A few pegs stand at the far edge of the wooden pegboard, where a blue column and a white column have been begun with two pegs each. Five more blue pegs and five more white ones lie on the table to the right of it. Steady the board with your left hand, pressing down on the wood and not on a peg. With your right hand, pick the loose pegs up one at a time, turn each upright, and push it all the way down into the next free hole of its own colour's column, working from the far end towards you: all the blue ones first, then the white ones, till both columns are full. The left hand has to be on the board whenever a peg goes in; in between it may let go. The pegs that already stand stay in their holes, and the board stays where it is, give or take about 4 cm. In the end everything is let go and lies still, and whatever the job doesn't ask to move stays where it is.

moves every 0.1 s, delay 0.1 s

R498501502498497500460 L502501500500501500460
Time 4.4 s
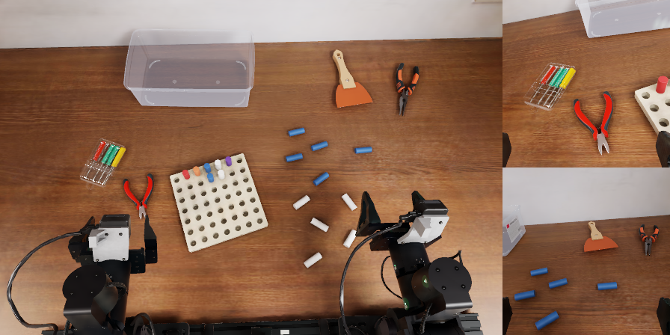C569 R564656297493519598599508506095 L440661284487541590598522504095

R495502504495495499460 L503502501499502500460
R487502509489487498460 L507504502498503499460
R480496514486480497475 L511506502496505498460
R473489519484472495488 L515508503496507498460
R466488521483466493500 L517507504496508497476
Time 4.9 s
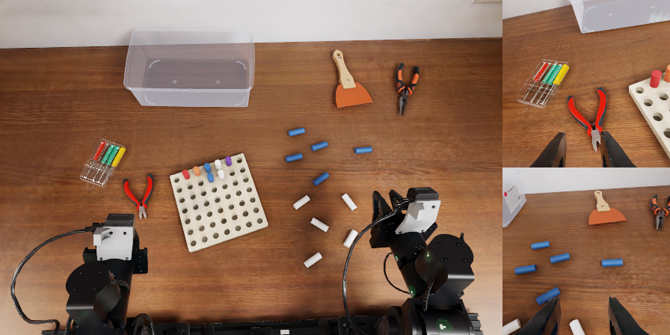C569 R563663299485539591599509513031 L442663284490545589598522500015

R464489522483463490500 L518507505496509496494
R464490522483462488500 L519509505495509496500
R466489524486462486500 L522509505495511495500
R466489526488462484500 L523509504494511495500
R468489528491462483500 L523509504494511495500
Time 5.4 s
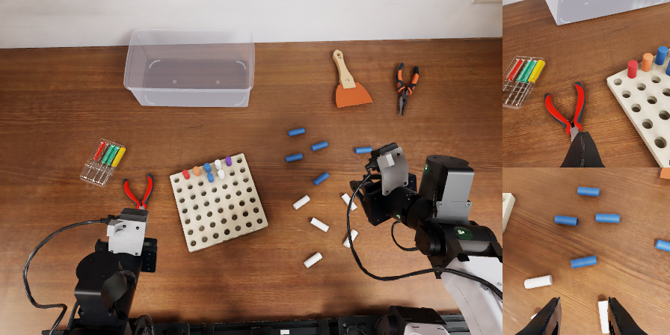C569 R552666303459573555587512549031 L447666286500551586597520489000

R470492529492463481500 L524508504495512496500
R473495529493464479500 L523506504495511496500
R476499530494465477500 L523506504495512496500
R479504530496466475500 L523506504495512496500
R481509530498467473500 L524504505496512496500
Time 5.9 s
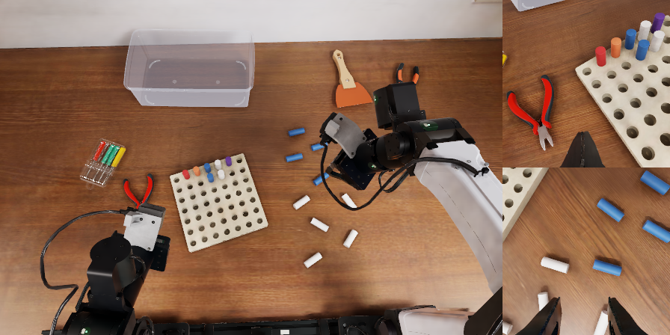C569 R542667310463592514558511581031 L454672287511560579596515475000

R484515527499467472500 L524503506496513497500
R486518526500467471500 L523503506496513497500
R489521525501468470500 L523502507496513498500
R490522524503468469500 L524499509498513498500
R491523524505469469500 L522497511498513498500
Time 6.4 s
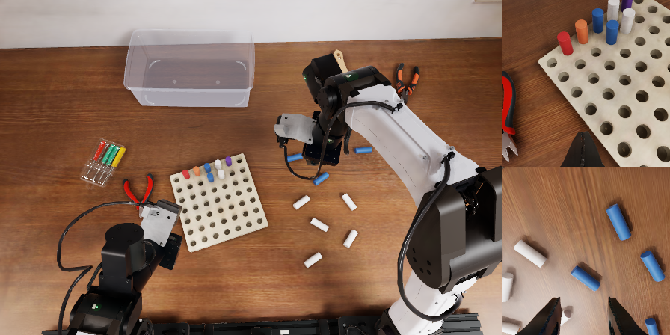C569 R536675318495600496521505598031 L461678288522568570592510461000

R491522524506469469500 L521495513499513497500
R494519522507472471500 L520494513499512497500
R495516521508475473500 L519493513500511497500
R498508518507481480500 L515491512501509497500
R499503515506487486500 L513487512503507497500
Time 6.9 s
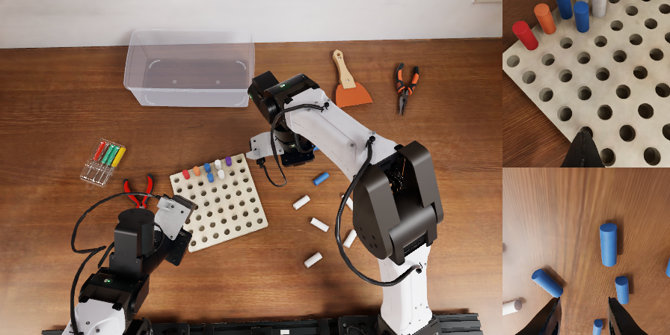C569 R533685324530595503485501599031 L465684289530574560586506450000

R499499513506492492500 L511486510504506497500
R498498511505495496500 L509485510505504497500
R496499508503497498500 L508485510505503497500
R495499506502498498500 L507485509504503497500
R495500506502498499500 L507486509504503498500
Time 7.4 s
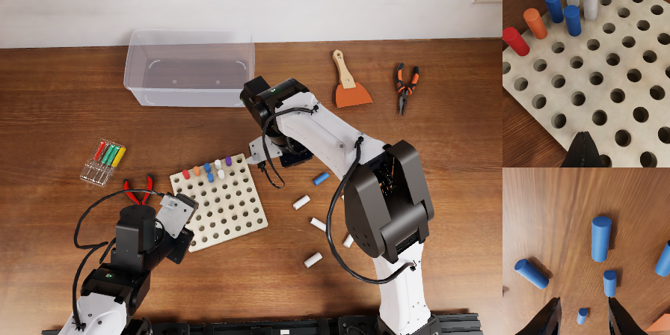C569 R535685326537592509478500597031 L467684290532574559585505447000

R495500506503498499500 L506488507503502498500
R496500503 L504494504
R497500503 L502497502
R498500502
R499500502
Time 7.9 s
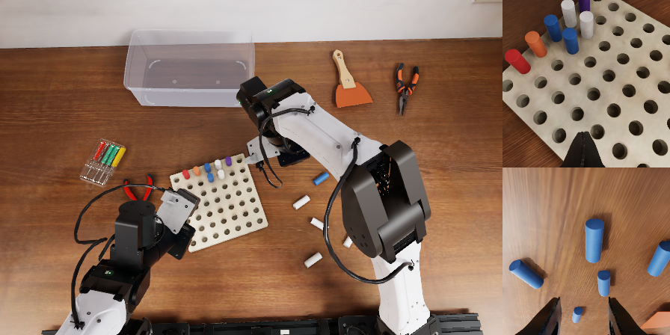C569 R534685327538592511476499597031 L468681292535572560584505446000

hold
hold
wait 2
R498505501 L499505501
R497510501 L499509503498499500500
R495519502 L498518503495499501500
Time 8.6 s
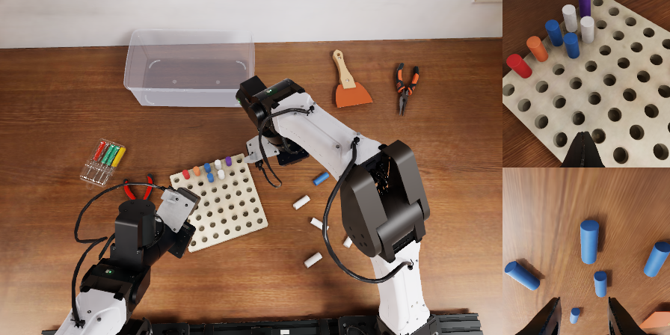C569 R533685328538592512476497597031 L468681293535571561584506445000

R495525501498500499500 L497524503493498501500
R497528499497500499500 L496524503493498501500
R497527499497500499500 L496524501493498501500
R499521499 L496519501495499501500
R500518498497501499500 L496516500496499501500
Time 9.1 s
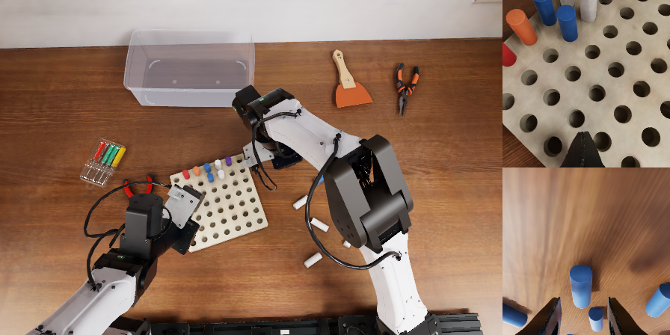C569 R531695330539592511475499597031 L469689294534576555584502445000

R500512497 L496511500497499501500
R500509497 L496508499
R500505497499501500494 L496505500
R500505497499501500494 L496505498
R501505497 L495505497
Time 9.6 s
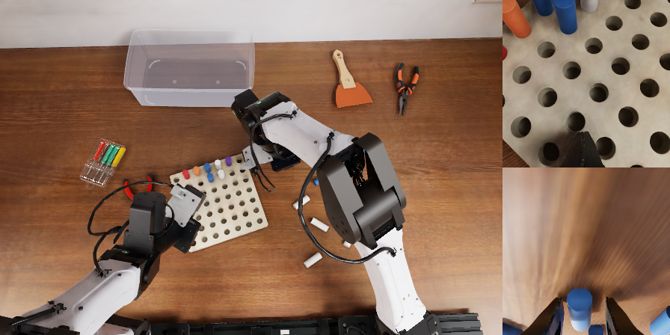C569 R531699330540591510475500597025 L469692295534577553584501445000

R501505497 L495505497
R501505497 L495505497
R500505497 L495505497
R501505497499501500491 L495505497
R501504497499501500491 L495505497
R501504497498501501479 L496505497
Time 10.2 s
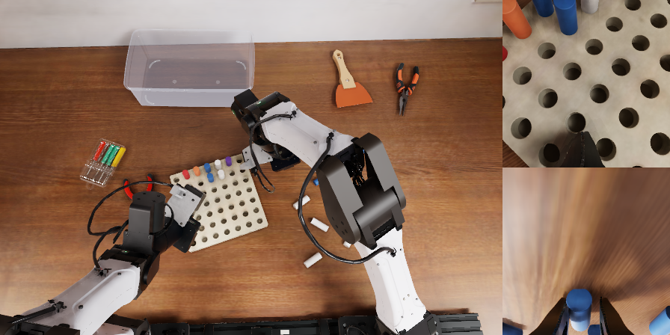C569 R531699330540591510475500597017 L469692295534577553584501445000

R501503496498501501483 L496505496
R501502497499501500489 L496504496498498501500
R501501497499501501489 L497504496
R500497496498501501489 L497504496
R500493496498501502490 L498504496
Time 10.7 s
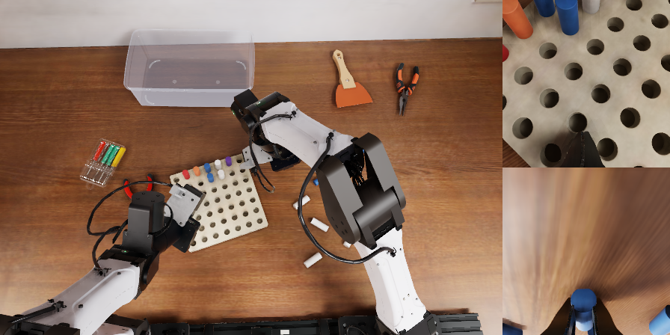C569 R531699330540591511475500597012 L469692295534577553584501445000

R497483495497504508490 L498504496
R494473494496506513490 L498504496
R483464488494510523490 L498504497
R474455486495514532490 L498504497
R465452485498517538490 L498504497
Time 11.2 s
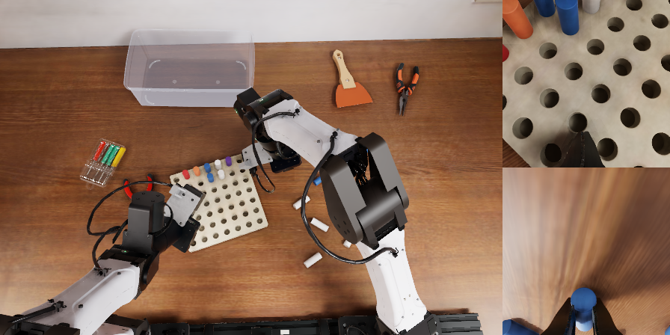C569 R529698326531595502481504598012 L469692295534577553584501445000

R461454480499519540490 L498504497
R459463475499519540490 L498503497
R459468470498519540490 L498503497
R460468469499519540490 L498503497
R460466469500519540490 L498503498
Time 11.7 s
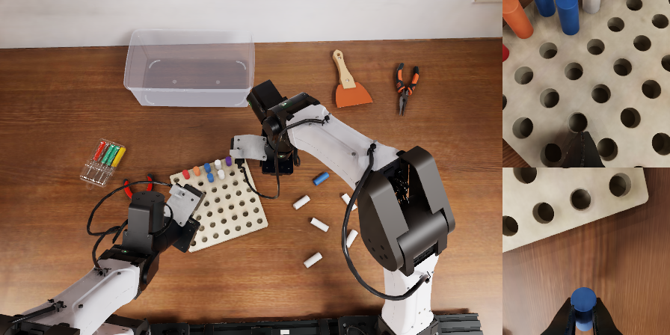C569 R513691319484599502503499600012 L469692295534577553584501445000

R460465470501518539490 L498503497
R458468469501517538490 L498503497
R456475472501516537490 L498503497
R458483477501517535490 L498503497
R463491483499516530490 L498503497
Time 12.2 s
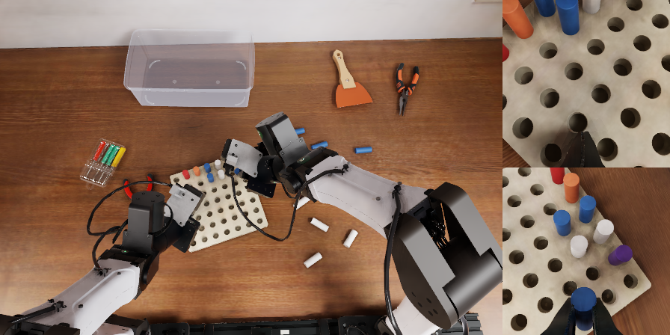C569 R491686313436573525529493595012 L469692295534577553584501445000

R469497487498515526490 L498503497
R476501492498512519490 L498503497
R485511491496510511490 L498503497
R493508495496508505490 L498503497
R497501499498506502490 L498503497
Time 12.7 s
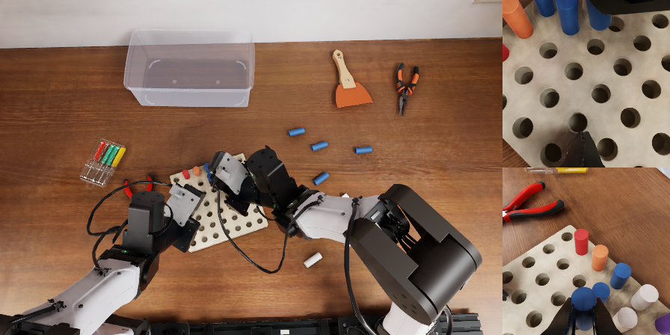C569 R478687309422553534541501591012 L469692295534577553584501445000

R501495502500504501490 L498503497
R501494502501503501490 L498503497
R501493502 L498503497
R502494501 L498503497
R502494501 L498503497
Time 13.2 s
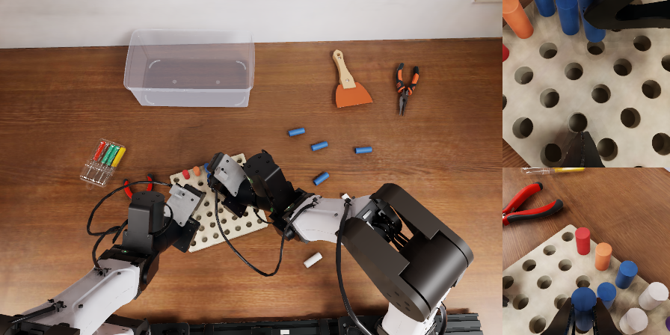C569 R477687309423553535543503590012 L469692295534577553584501445000

R502494501 L498503497
R501493501 L498503497
R500492501 L498503497
R499492501 L498503497
R499492501 L498503497
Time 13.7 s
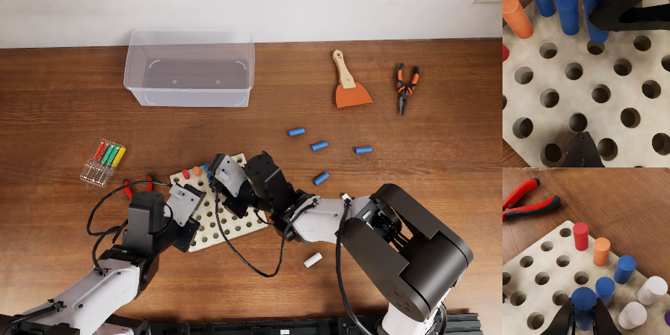C569 R478688309424554536544503590012 L469692295534577553584501445000

R499492501 L498503497
R499493501 L498503497
R499496500 L498503497
L498503497
L498503497
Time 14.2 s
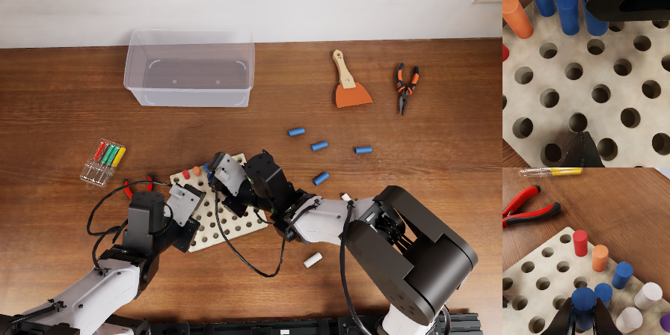C569 R478686309423552537544502590012 L469692295534577553584501445000

L498503497
R499502498499500499490 L498504496
R499505496499499499490 L497506495497499501500
R499507496 L497507493496499501500
R501509497498499498490 L497507493497499501500
R501511498498500498490 L497508492496499502500
R502513498497500497490 L496510491495499502500
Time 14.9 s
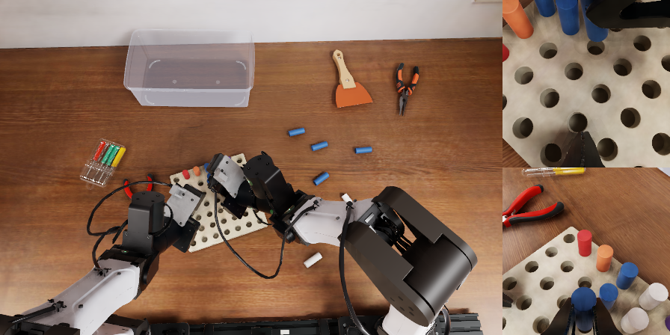C569 R477687308423553536544502590012 L469692295534577554584501445000

R502515498497500497490 L496510491496499502500
R502518497497500497490 L496509491496499502500
R502520497496500496490 L496510491495499502500
R503522496496500496490 L497510491495499502500
R503525497496500496490 L496509491496499502500
R503527497496500496490 L496509491496499502500
R503527497496500496490 L496510491495499502500
R503526498496500496490 L496510491495499502500
R502522498497500497490 L496509491496499502500
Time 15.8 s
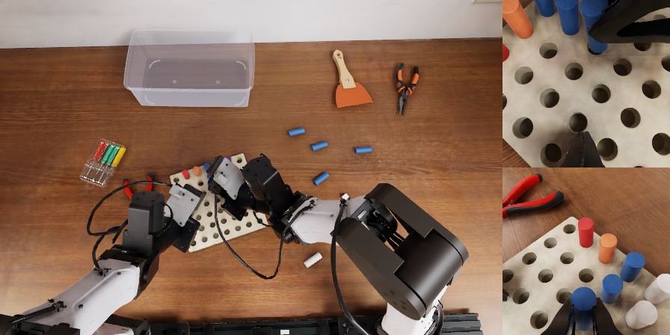C569 R477690308424554535544503590012 L469692295534577554584501445000

R502518499497500497490 L496509491496499502500
R502517498497500497490 L497510491496499502500
R502516498497500497490 L497509491496500502500
R502516498497500497490 L496510491495499502500
R502516498497500497490 L497510491495500502500
R502516498497500497490 L496509491496499502500
R503515498497500497490 L497509491496499502500
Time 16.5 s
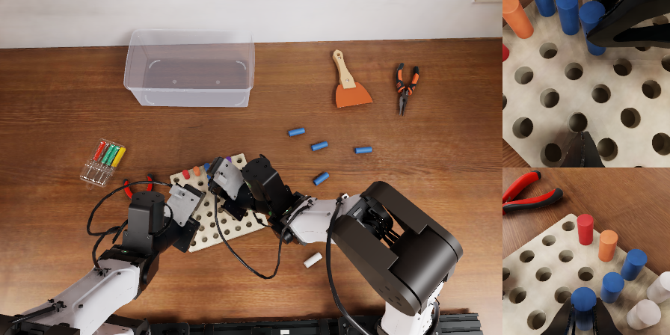C569 R477692308424555535544503590012 L469692295534577554584501445000

R502510498 L497510491496500502500
R502505498 L497510491496500502500
R502505498 L497510491496500502500
R502505498 L497510491496500502500
R502504499 L497510491496500502500
R502504499 L497510491496500502500
R501503499 L497510491495500502500
R501503499 L497510491496500502500
R501503499 L497509491496500502500
R501503499 L497510491496500502500
R501503499 L497509491496500502500
R501503499 L497510491496500502500
R501503499 L497510491496500502500
R501503499 L497510491496500502500
R501503499 L497510491496500502500
R501503499 L497510491496500502500
R501502500500500500514 L497510491496500502500
R500501500500500500514 L497510491495500502500
R503497499500500500510 L497510491496500502500
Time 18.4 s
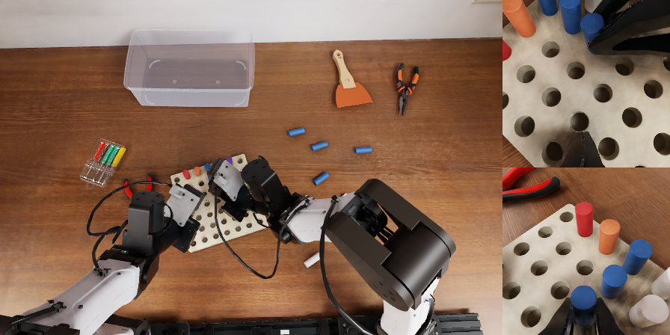C569 R478695308425557534544504590019 L469692295534577554584501445000

R504489499 L497509491496500501500
R511480497501498498500 L497510491496500501500
R517470494500496496500 L497510491496500502500
R524460494499490491500 L497510491495500502500
R527452498500485489500 L497510491495500501500
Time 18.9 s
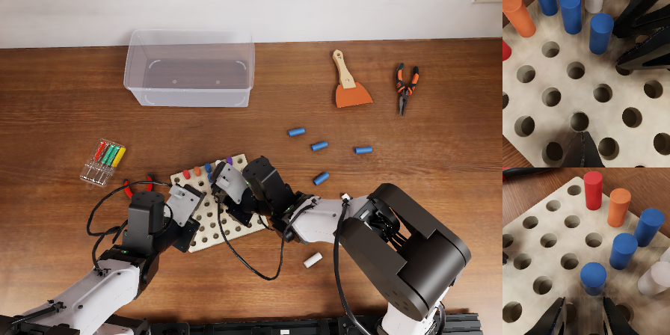C569 R483695303431567526542508590024 L469692295534577554584501446000

R528450510504478487500 L497509491496500501500
R526451521508473487500 L497509491496500501500
R523453529512468488505 L497510491496500502500
R523459532514466487505 L497510491496500502500
R527472532515465484500 L497510491496500501500
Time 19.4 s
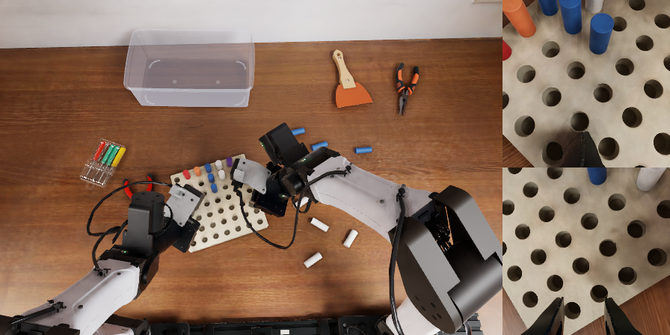C569 R506688299457590493519516597029 L469692295534577554584501446000

R533482532516465480500 L497510491495500501500
R538485534519466478500 L497510491495500502500
R541485535520467477500 L497509491496500501500
R544486535521468475500 L497509491496500501500
R546487535522468474500 L497510491496500502500
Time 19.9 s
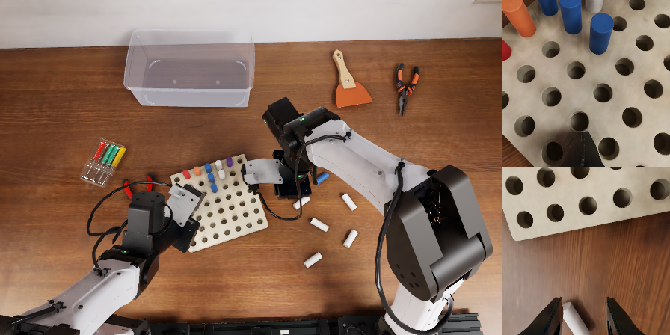C569 R522687303489599487486512598029 L469692295534577554584501446000

R547491535523469474500 L497510491495500502500
R549493532523470473500 L497510491495500502500
R545498526522473474500 L497509491496500501500
R539497524522476477500 L497509491496500501500
R527488523520482484500 L497510491496500502500
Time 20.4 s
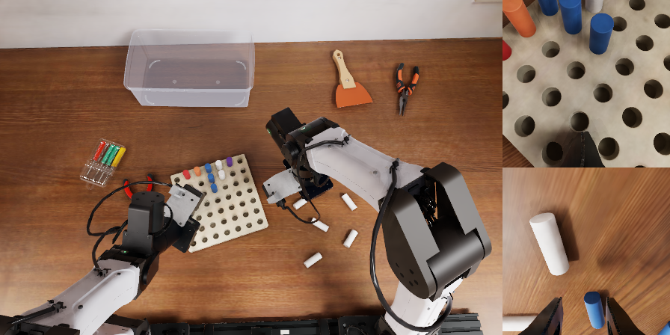C569 R541693310524597505453506588029 L469692295534577554584501446000

R518481520516487490500 L497510491496500502500
R508477519514492495500 L497510491495500501500
R502476518512495499500 L497510491495500501500
R499477517511497501500 L497509491496500502500
R498477516511498502500 L497509491496500502500
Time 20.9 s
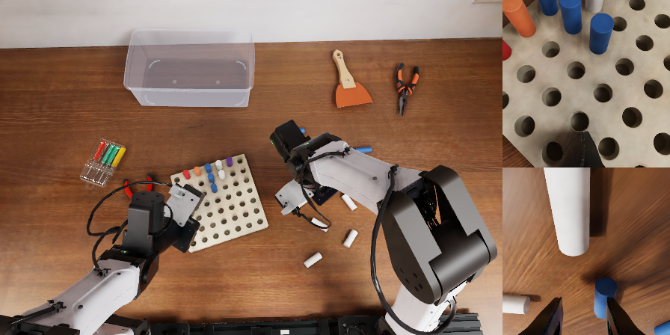C569 R548695312535592516443508582029 L469692295534577554584501446000

R497477515511499503500 L497510491496500502500
R496478515511499503500 L497510491496500501500
R497480512508499503500 L497510491495500502500
R499488507505499501500 L497510491495500502500
R499494504 L497509491496500501500
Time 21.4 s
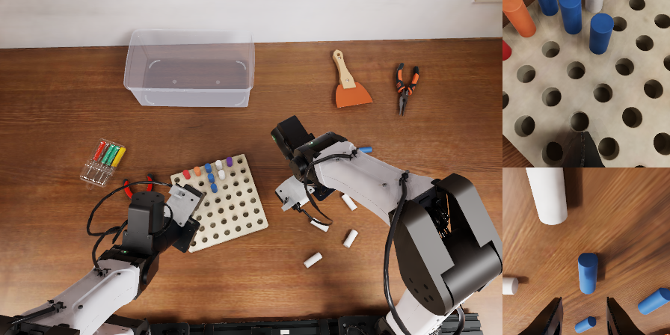C569 R547690315533591524441500581029 L469692295534577554584501446000

R499498502 L497509491496500502500
L497510491496500502500
L497510491496500502500
L497510491495500501500
R500505500499501500500 L497510491495500502500
R500511500 L497510491496500502500
R500518500497501499500 L497509491496500501500
R501526497495501498500 L497510491495500501500
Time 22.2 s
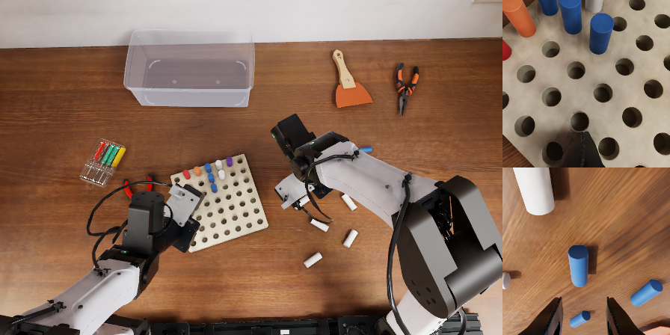C569 R547690317532591526441498581029 L469692295534577554584501446000

R503531495493501497500 L497510491495500502500
R502530495493501497500 L497510491496500502500
R502524495495501498500 L497509491496500502500
R502519496496502499500 L497510491496500502500
R502514496496502499496 L497510491496500501500
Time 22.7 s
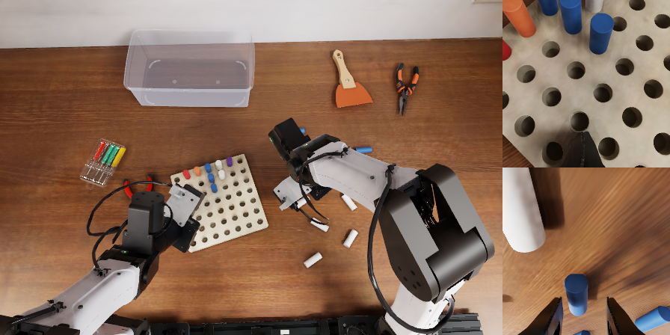C569 R547696317534591524441501581029 L469692295534577554584501446000

R503514494496502499500 L497510491495500501500
R502513495496502499500 L497510491495500502500
R503513495496502499500 L497509491496500502500
R502513495496501499500 L497509491496500501500
R502510496497501499500 L497510491496500502500
